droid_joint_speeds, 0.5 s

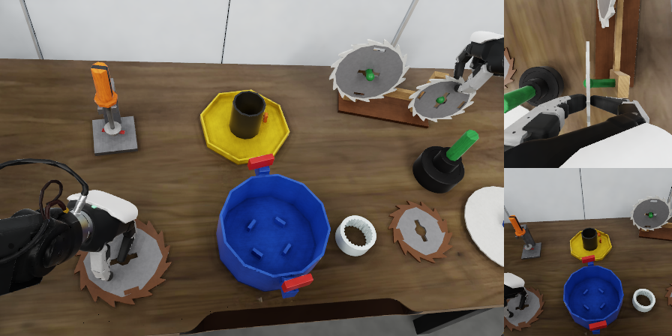R joints -96 -48 138 30 57 13 0, 585 -403 144, -3 19 -98, 96 -26 -8, 3, tips -5 132 176, -4 153 173, -14 122 115, -33 124 111, -52 127 109. L joints -51 65 -98 -20 -6 22 -9, 335 269 17, -44 -2 -90, 80 -47 -38, 27, tips 9 119 180, 8 165 176, 17 124 114, 36 124 110, 55 128 108. Camera 84 181 724, 50 -20 -84, -16 -98 14

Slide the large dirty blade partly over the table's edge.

[0.15, 0.07, -0.15, 0.32, -0.11, -0.06, 0.17, 1.00, 0.000, 0.000, 0.000, 0.000, 0.000, 0.000, 0.000, 0.000, 0.000, 0.000, 0.000, 0.000, 0.000, 0.000, 0.000, -0.08, 0.09, -0.32, -0.28, -0.04, 0.14, 0.31, 0.68, 0.000, 0.000, 0.000, 0.000, 0.000, 0.000, 0.000, 0.000, 0.000, 0.000, 0.000, 0.000, 0.000, 0.000, 0.000]
